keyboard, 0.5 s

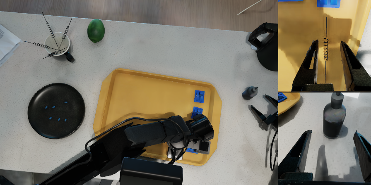R 416 1058 248, -52 38 76, 83 0 56, 59. L 123 1062 113, 8 100 4, -18 5 -98, 29. Camera 1118, 0 96 26, 100 0 0

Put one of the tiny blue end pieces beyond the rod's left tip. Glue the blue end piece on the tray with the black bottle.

L> r8
